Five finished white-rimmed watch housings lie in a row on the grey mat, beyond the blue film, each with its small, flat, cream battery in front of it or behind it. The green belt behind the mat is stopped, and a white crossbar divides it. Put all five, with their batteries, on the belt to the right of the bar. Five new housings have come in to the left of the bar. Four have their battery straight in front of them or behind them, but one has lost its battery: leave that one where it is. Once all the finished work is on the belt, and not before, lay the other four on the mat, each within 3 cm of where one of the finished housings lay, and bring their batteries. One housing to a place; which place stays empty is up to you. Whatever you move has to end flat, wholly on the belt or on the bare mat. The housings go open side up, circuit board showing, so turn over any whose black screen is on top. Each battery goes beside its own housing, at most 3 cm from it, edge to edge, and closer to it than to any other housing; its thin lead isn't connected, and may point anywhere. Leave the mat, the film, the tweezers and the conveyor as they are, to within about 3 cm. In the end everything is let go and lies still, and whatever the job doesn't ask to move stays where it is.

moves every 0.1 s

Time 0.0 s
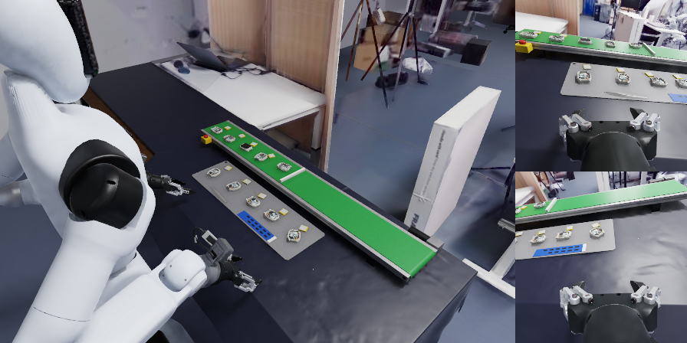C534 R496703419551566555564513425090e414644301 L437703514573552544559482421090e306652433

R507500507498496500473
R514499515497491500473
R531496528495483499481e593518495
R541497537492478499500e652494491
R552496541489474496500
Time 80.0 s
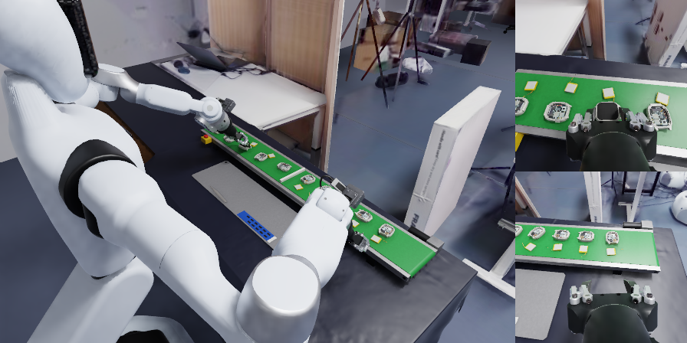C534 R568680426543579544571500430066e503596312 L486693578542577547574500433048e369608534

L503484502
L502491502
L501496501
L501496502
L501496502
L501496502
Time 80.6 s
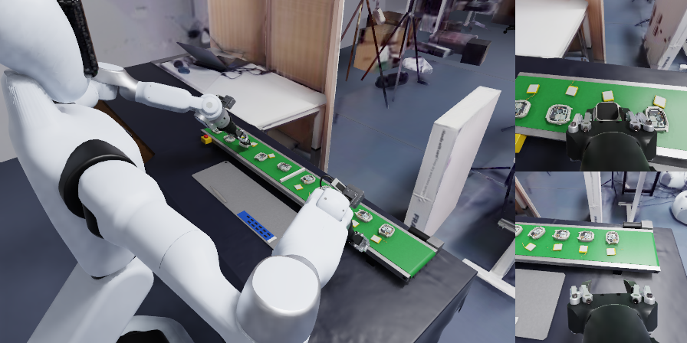C534 R568680426543579544571500430066e503596312 L487690578543577548574500433048e368607534

L501496502
L501497501
hold
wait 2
R494498506504497500500 L501489497498500499490
R488496513507494500500 L502478493496500497490
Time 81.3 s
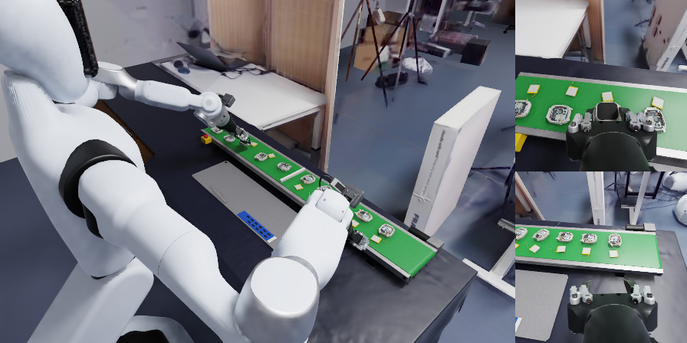C534 R566679428542577548573502432066e502596311 L487687577544577546575498433048e366607534

R477494523513489501500 L506469476487500489490
R468491532518484501500 L508468458478500483490
R463491534520482501500 L509473451474500480490
R461491536521481501500 L510480447473501480490
R462492536521481502500 L508486447473501480490
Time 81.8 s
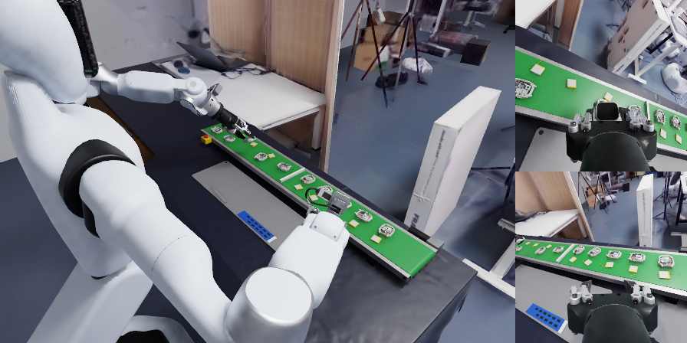C534 R549671446521553582590523463066e501597309 L492673555569571514565448445048e353606533

R464492536521481502500 L508486448473500480490
R464492537521480501500 L506488447473500480490
R464493537521481501500 L507488446473500480490e478519491
R465493537521481501500e521530533 L506489446472500481490e483523490
R465493537521481501500e520537538 L507488446472500480490
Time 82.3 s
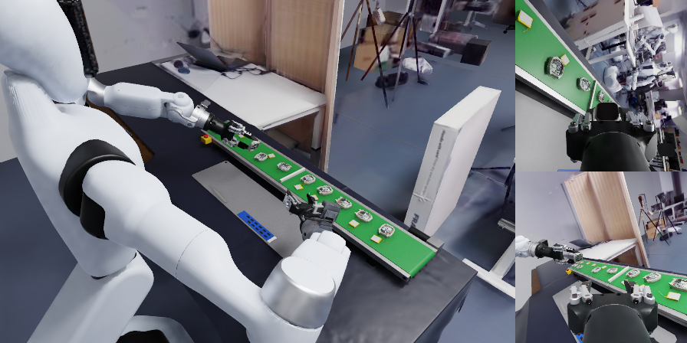C534 R527664466485515598595531510066e510605323 L498663528591539486536409482048e342613529

R468490538522482500500 L506488448472500480490
R467490538522481500500 L505490447472501481490
R469490537521482501500 L507490446473501481490
R472491536520484501500 L507490447473501481490e507547484
R481495526514488500500e498539543 L505494459479501486490e506545483
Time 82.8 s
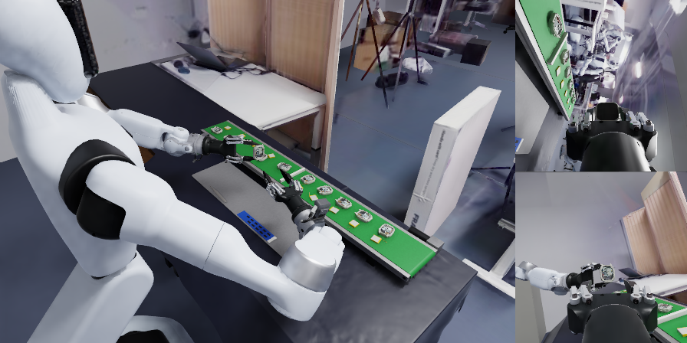C534 R508658484453478586584521551066e517624349 L502655502597495477502404527048e343627524

R489498519509492500500e494531530 L503497472485500491490
R500498508505498500500 L502497489493499495490
R502500504 L501501495
R502501500
hold
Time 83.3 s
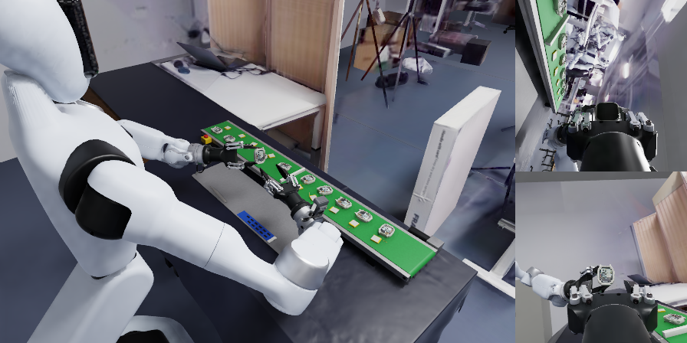C534 R507657488450473582581517556066e515631356 L502655498597487478495407536048e344634522

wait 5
R496497506
R492495513
R483490522
R479488527501499499500
R481490521e498508511
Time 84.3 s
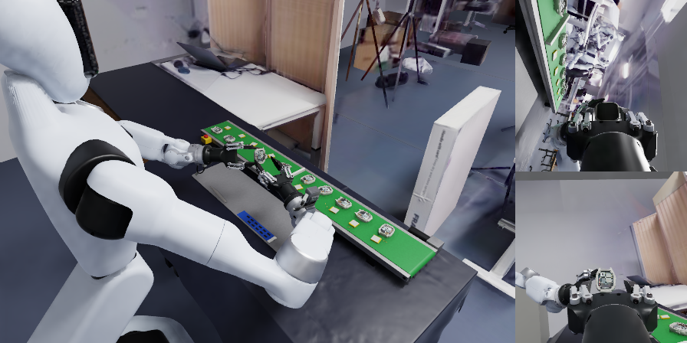C534 R501654496450473582582516555066e516632359 L502655497597487479495407537048e344634521

R487493514e496509506
R496495507501500500488
R497497503501499500488
R498499501500499500464
R500500500500500500470
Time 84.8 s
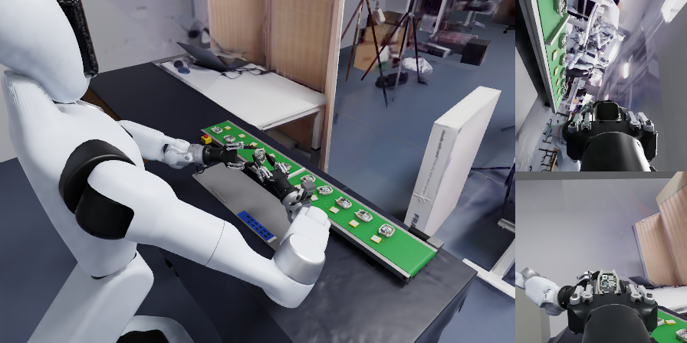C534 R499653499449473582581516556044e515634361 L502655497597487479495407537048e344634521

R500500500500500500480
R500499500500500500486
R500500500500500500486
R500500500500500500486
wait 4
L500500500500500500522
L500500500500500500522
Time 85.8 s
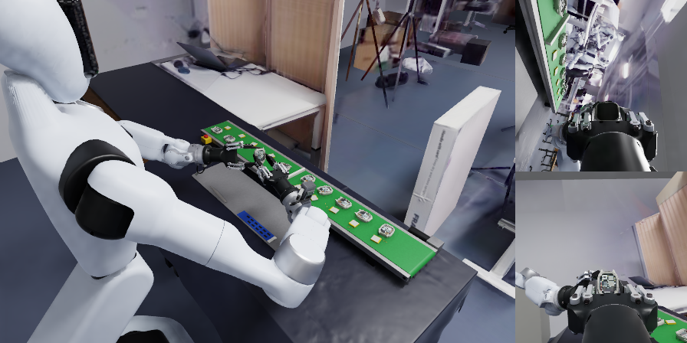C534 R499653499449473582581516556042e515634361 L502655497597487479495407537057e344634521

L500500500500500500518
L500500500500500500505
hold
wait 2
L488502503
L477503506
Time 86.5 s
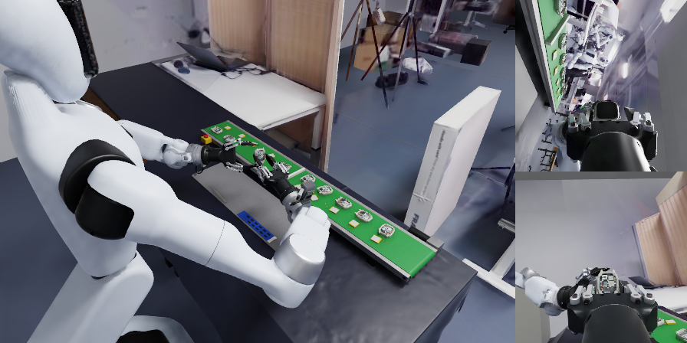C534 R499653499449473582581516556042e515633360 L500655498597486479495407537069e342632522

L466509521507500507500
L462512534513500513500e461465499
R501504499495503500490 L477510548521500518500e472467501
R503509497491506499490 L495509550525500521500
R503516492483510497490 L505502554526500521478
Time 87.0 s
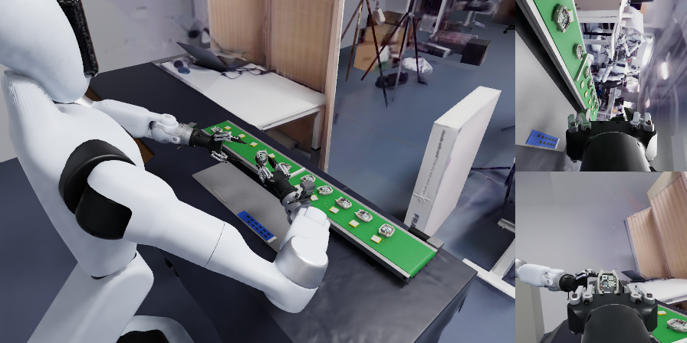C534 R502656499456483588586520547042e515630355 L489664517595524479525404507066e332619523

R504522490477513496490 L505503556526499522478
R502522487475514495490e498474457 L505503557527499522484
R500523488474515496490e496479465 L506502555526500522500e529506510
R500520488475516496490 L507502553526500522500e537509510
R500520488474515495490 L508502554526500521500
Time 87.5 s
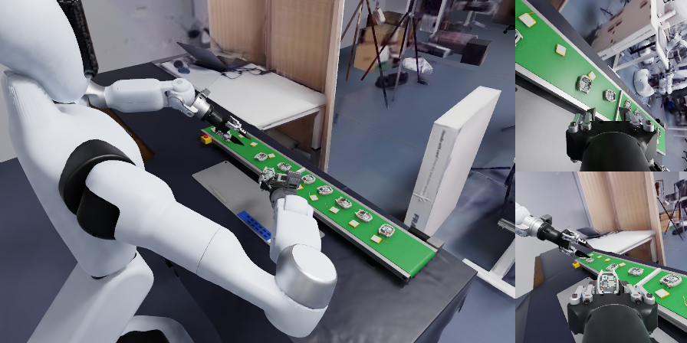C534 R508671493486531594597525506042e516618339 L489669546574567502564431465047e345618528

R499522489474515496490 L507503553525500522500
R501522490474515495490 L506506553525500523500
R501526490474515495490 L506508553526500523500
R502528491474515495490 L505511554526500523500
R503539492476514496490 L504528545521500520500
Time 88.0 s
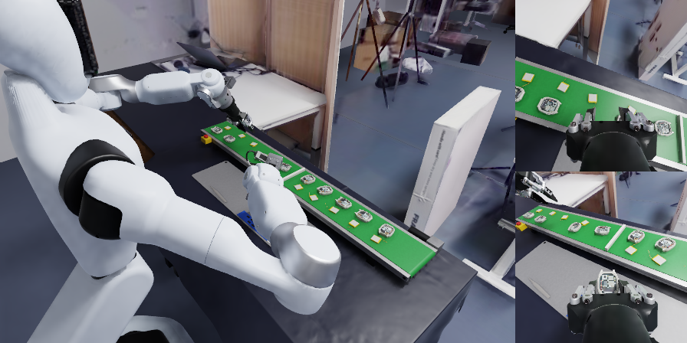C534 R512687486516572567594510467042e519617348 L492675573542582538582483445047e370617532

R504548494478513496490 L502543538518499517500
R503548495486508498490 L497545521509499510500
R499543498494503499490 L497538506502500504500e508502498
R502531496 L496519504e501494502
R499522498 L498505502
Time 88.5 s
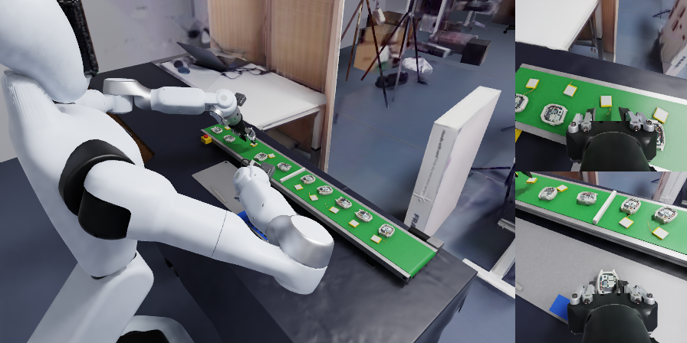C534 R513705485525582552590500457042e519623361 L491691580532582547583500444047e379619531

R500511500500500501519e502494505 L501497502
R498507499500500501519e504491505 L500498501
R501502499499500499515 L499499501
R499502500 Le500492502
R499501500 Le500493502
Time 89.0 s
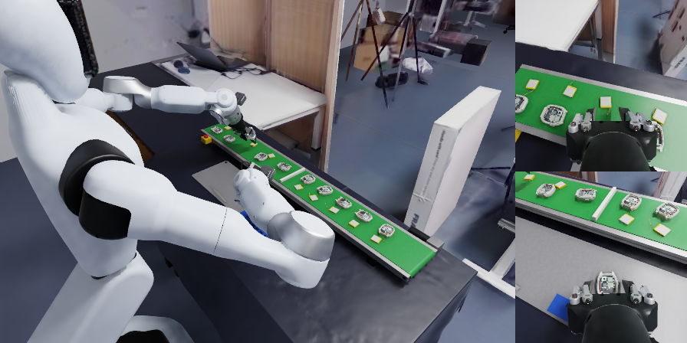C534 R513707485525582552590500456059e520621362 L492690580532582547583500444047e380617531

L499499502
hold
hold
hold
hold
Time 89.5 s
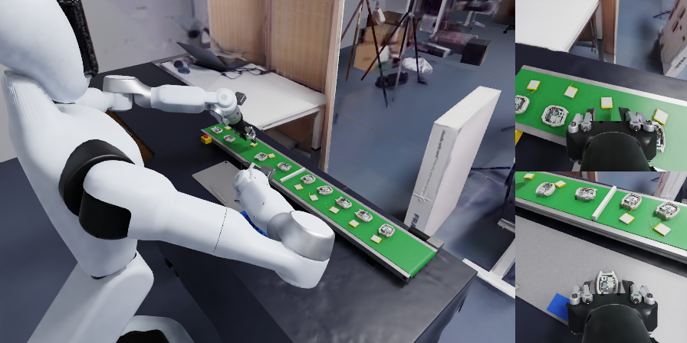C534 R513707485525582552590500457059e520621362 L491690580532582548583501444047e380617532

hold
hold
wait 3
R500488500 L504507506
R500476500 L508514512
R508455495501501500500 L508517513
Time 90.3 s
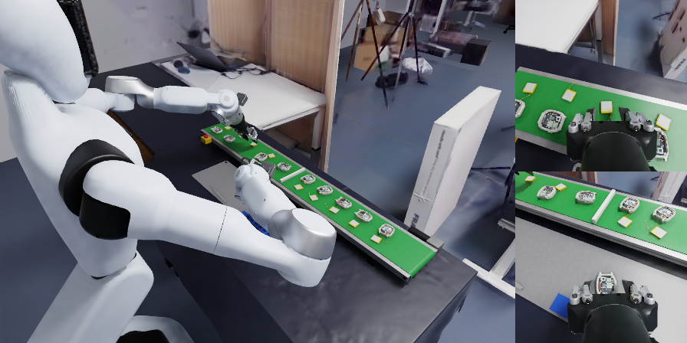C534 R513702483525583550590500456059e520618360 L494693583533582548583500444047e382617531

R514442488502502500500 L506517511
R529445474503504498507 L503511506500499501490
R535457463502506498507e495470454 L500507501500499501490e505492501
R542474453501507499505e490475449 L500503499500500500466e502490502
R544483452502507499500 L500500500501501500471
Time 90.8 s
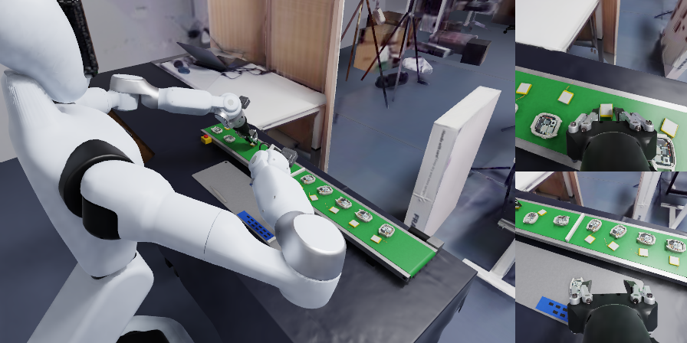C534 R530682466531581550585500448065e518606340 L495697585532582548583500445027e385615531

R546494448501508499500 L499494501500500500481
R546496450501508499500 L500486499500500500487
R547498449501509499500 L500481500500500500487
R549499448501509499500 L501481500500500500487e499484504
R547500449501508499500 L501488501e501485503
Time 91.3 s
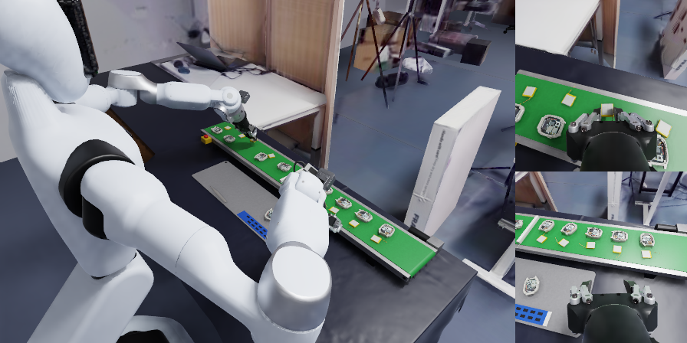C534 R554680440539580546577500436065e509600319 L495690585532582547583500445024e385612532

R547500449501508499500 L500495502
R536501461501507499500
R526501471500505500500
R510501488
R505500495 Le500494501
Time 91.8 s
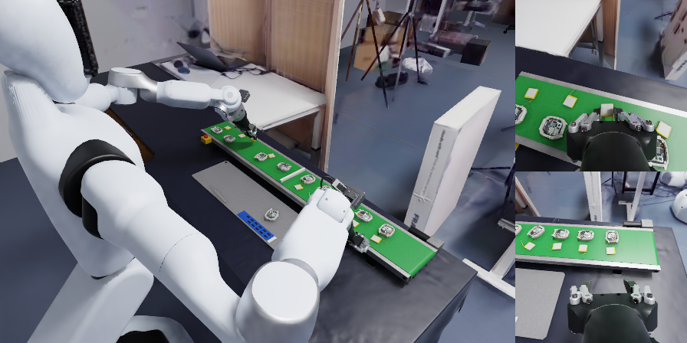C534 R568681426543579544571500430065e503598311 L495690585532582548583500445024e385611532

Le500494501
hold
hold
hold
L503497489500501500490
L506493479500502500490
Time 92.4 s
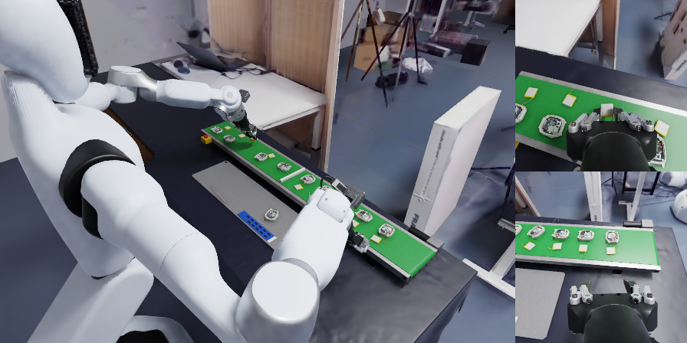C534 R568681426543579544571500430065e503598311 L495689583532582548583500444024e385609532

L514493458500505500490
L519494442500506500490
L524497430500508500490
L525500426500509499490
L522502427499508500490
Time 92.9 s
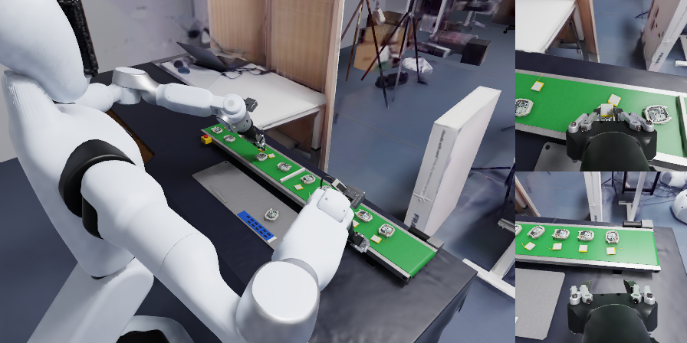C534 R568681426543579544571500430065e503598311 L505687555537581545577500436024e390611531

L521503427499508501490
L523502427500508500490e525516488
L521503427500508500490e527517486
L521503427499508500490
L522500429499508500490
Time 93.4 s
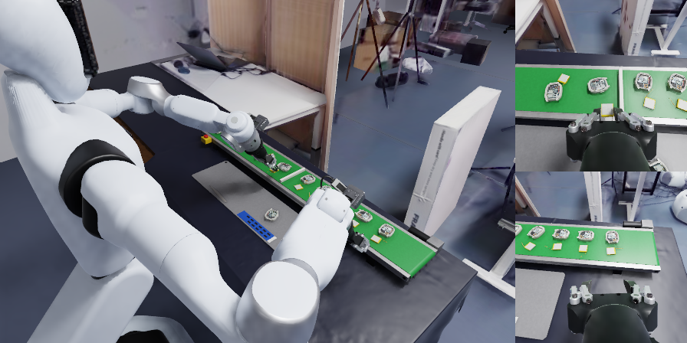C534 R568681426543579544571500430065e503598311 L516687519543581539568500427024e403617525

L521503429500507500490
L520507429500507501490
L518523436500507501490
L516536446500506501490
L505548470500503501490
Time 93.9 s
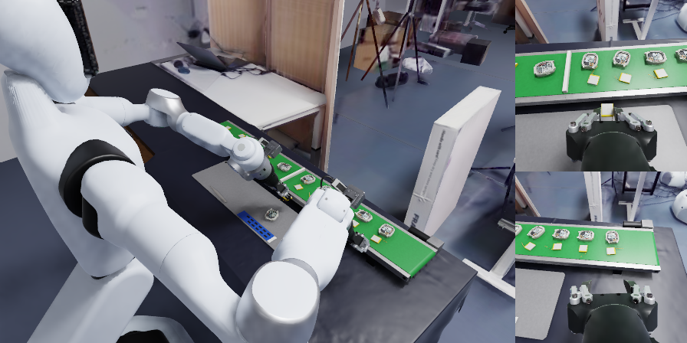C534 R568681426543579544571500430065e503598311 L526696489547581534559500419024e418623514

L500548490
L497538502
L498524499
L500510498500500501519
L500505499500500501519
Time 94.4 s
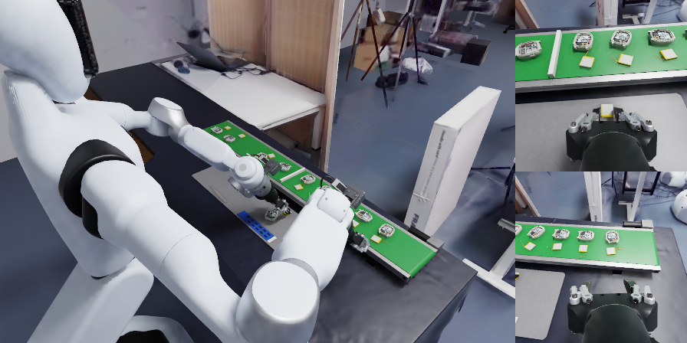C534 R568681426543579544571500430065e503598311 L526709488546582534560500420033e418629511

L500502499500500500515
L500502499
L500502499
L499502499
hold
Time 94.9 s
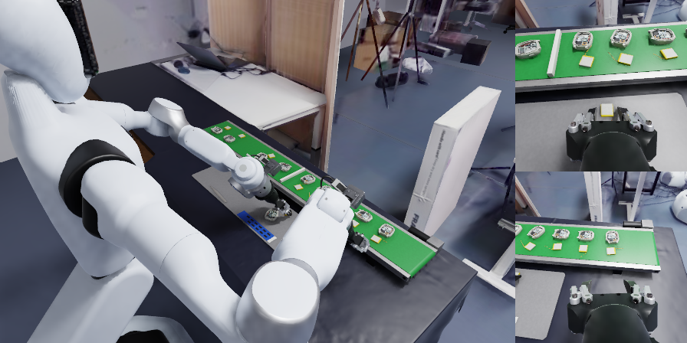C534 R568681426543579544571500430065e503598311 L526709488546582535560500420042e419628511

hold
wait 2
L500490499
L500480499
L500459505
L499445511
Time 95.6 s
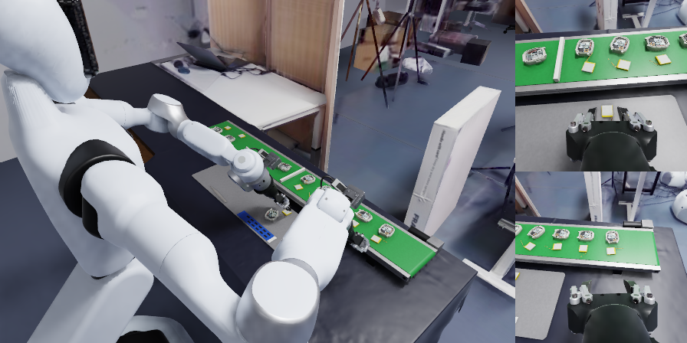C534 R568681426543579544571500430065e503598311 L525700488545582534560501420042e417625513

L492452532500497499522
L484466548500495499522
L477485562501493500515
L478492561500493500500
L476498561500493500500
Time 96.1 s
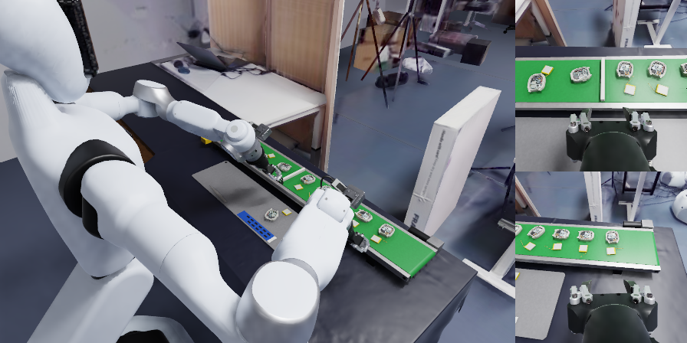C534 R568681426543579544571500430065e503598311 L515689513542582538567500426063e404618524

L477498562500493499500
L477499562500494499500
L476499563501493500500
L477498562501493500500
L479498558500494500500
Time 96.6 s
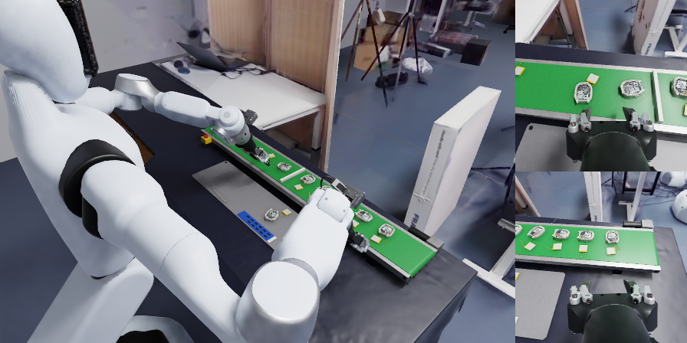C534 R568681426543579544571500430065e503598311 L503691542538582542574500433063e389615530

L483498546501495500500
L489497533501496500500
L496498515
L498497508
L500497502
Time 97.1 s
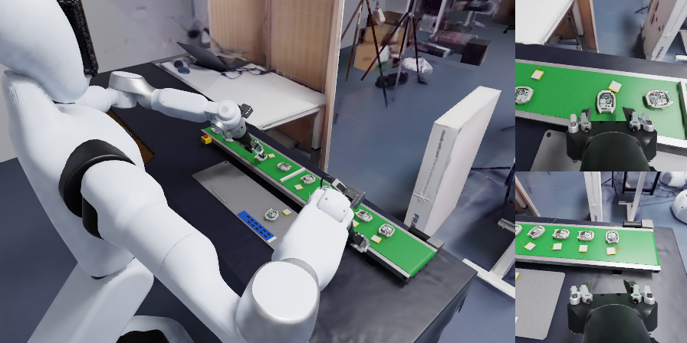C534 R568681426543579544571500430065e503598311 L499691553536582544577501436063e385614532

L500497502
L500497502
L500497501
hold
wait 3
L505507506
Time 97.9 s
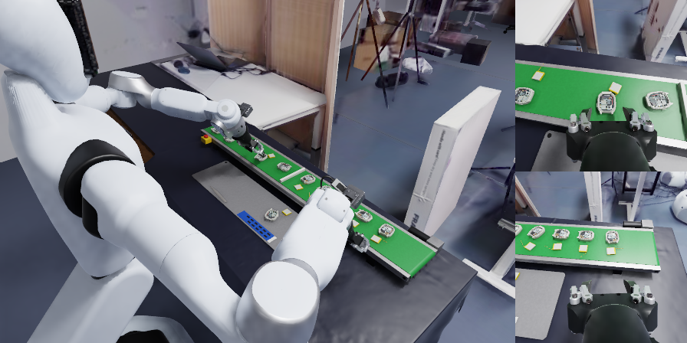C534 R568681426543579544571500430065e503598311 L500690554536582544577500436063e385614532

L510514512500501500500
L510517512500502500500
L506518510
L503512506500501500490
L501507501500501501490
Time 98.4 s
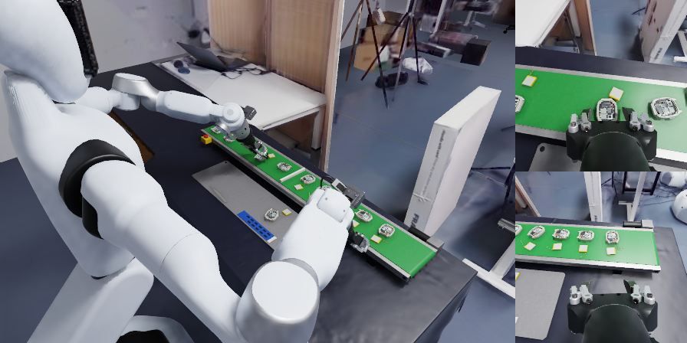C534 R568681426543579544571500430065e503598311 L503695558538582543575500434058e387615531

L499504500500500501466
L500503500500500500471
L500502499500500500481
L500502499500500500487
L500502499500500500487
L500502499500500500487
L500495499
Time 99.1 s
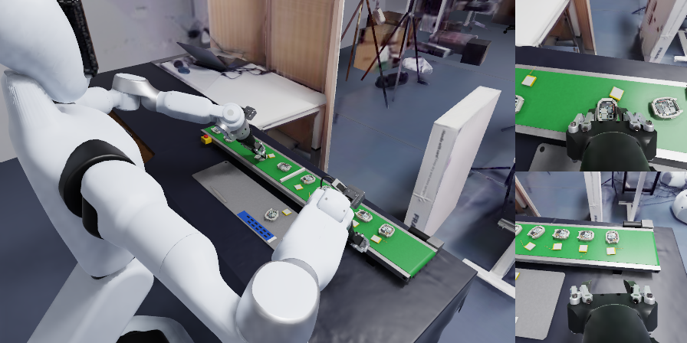C534 R568681426543579544571500430065e503598311 L503696559538582543576500434041e387615531

L499488499
L500481500
L502477502
L502485502
L501493501
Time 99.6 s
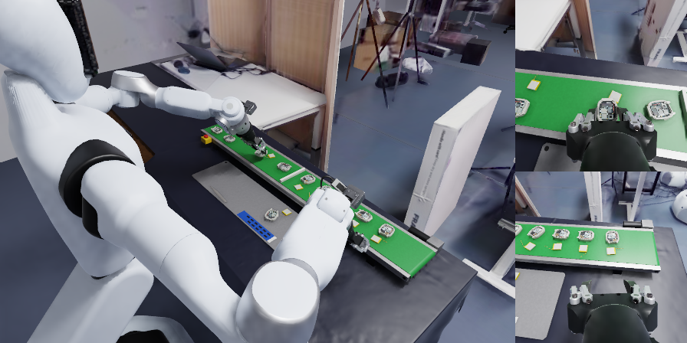C534 R568681426543579544571500430065e503598311 L503690558538582543575500434041e387613531

L499497501
L500497501
L500497501
L500497501
L500498502
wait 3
L499499490
L498499479500502500490
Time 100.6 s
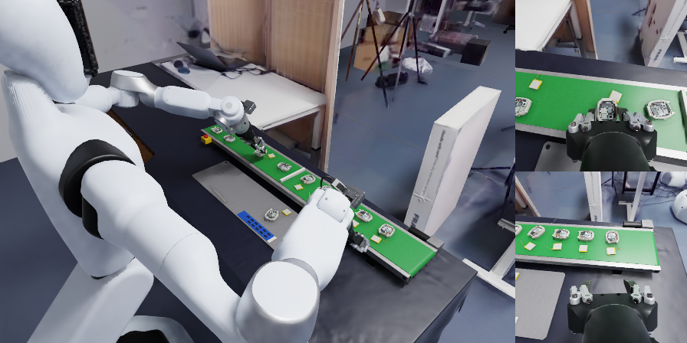C534 R568681426543579544571500430065e503598311 L503689556538582544575500434041e386613531

L496501458500505500490
L492503445500505500490
L491505434499507501490
L491505431499507501490
L491508431500507500490
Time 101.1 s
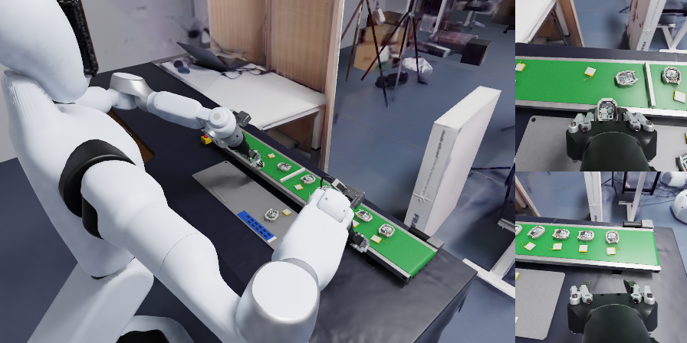C534 R568681426543579544571500430065e503598311 L500689530542581541570500428041e386616531

L492513428499508500490
L491525434499507501490
L492533441500506501490
L493539459500504501490
L495539476
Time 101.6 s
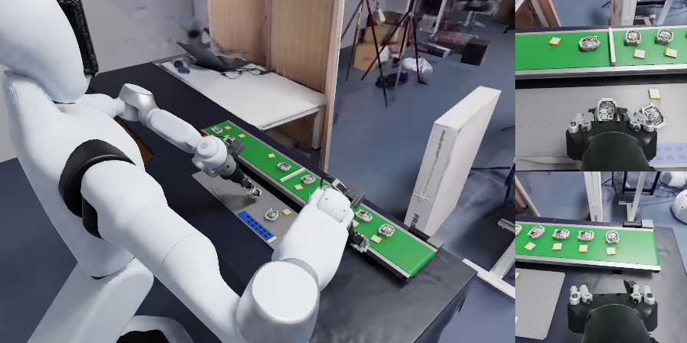C534 R568681426543579544571500430065e503598311 L497702503545581537563500422041e391624527

L497529492
L498521496
L500510499500501500520
L499506498500501500520
L499503498500500500515
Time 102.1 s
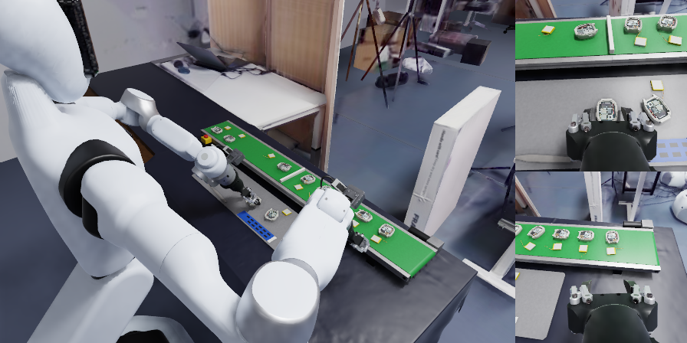C534 R568681426543579544571500430065e503598311 L497708502545581536562500422058e392627526

L498503499e502496501
L499503499e502496501
hold
hold
hold
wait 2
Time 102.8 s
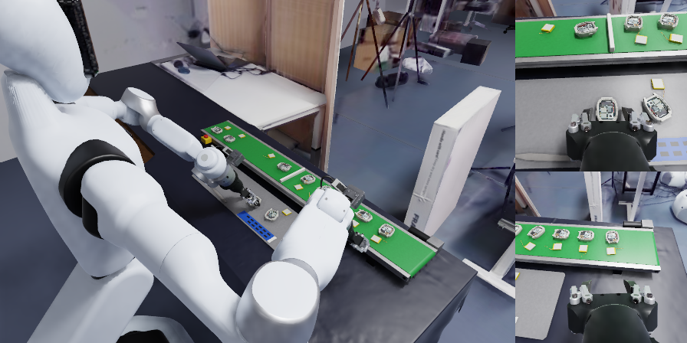C534 R568681426543579544571500430065e503598311 L496709502545582536562500422059e392626526

hold
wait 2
L500487500
L500475501
L506460521500504500500
L509455540500506500500
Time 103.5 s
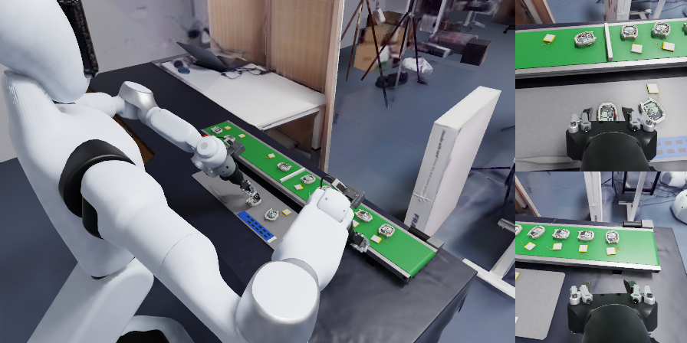C534 R568681426543579544571500430065e503598311 L497699505545583533559500419059e390620528

L513462563501506498487
L515477569501508499487
L512490578501508500491
L514493578501508500500
L511497579501507500500
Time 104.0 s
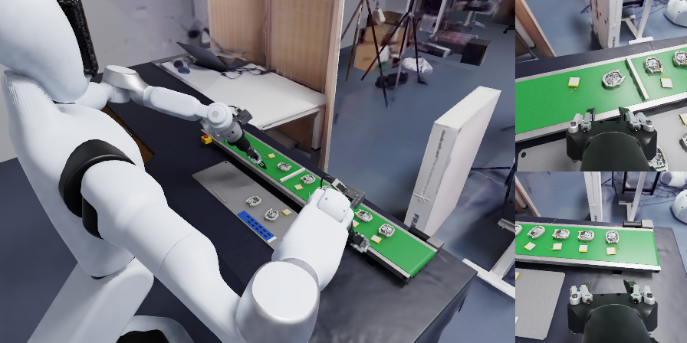C534 R568681426543579544571500430065e503598311 L505690538552582524543499410047e380609533

L511499576501507500500
L506501561501505501500
L504500546501503501500e511481501
L503500521e509484501
L499499512
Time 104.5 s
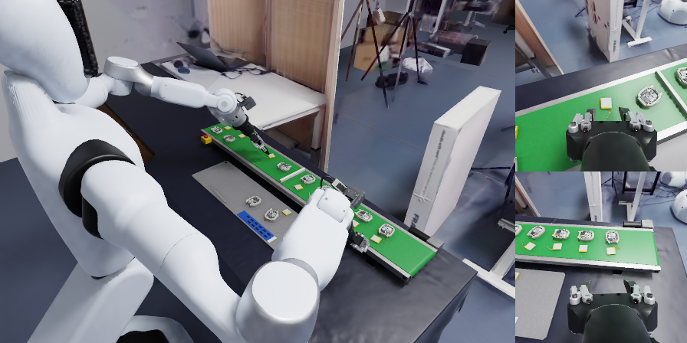C534 R568681426543579544571500430065e503598311 L508690559554582520536500407047e382603534

hold
hold
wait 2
L507507502
L514514505
L514518505
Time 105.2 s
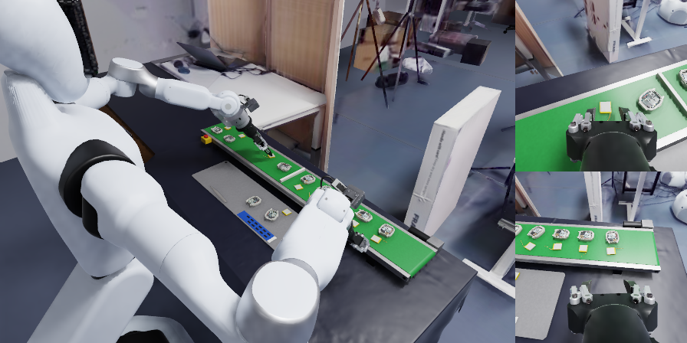C534 R568681426543579544571500430065e503598311 L512693560554582520535500406047e386603533

L510517507e521494496
L505510505500499500489e515488497
L500503505501499501489
L499501503501499501466
L499501501501500500472
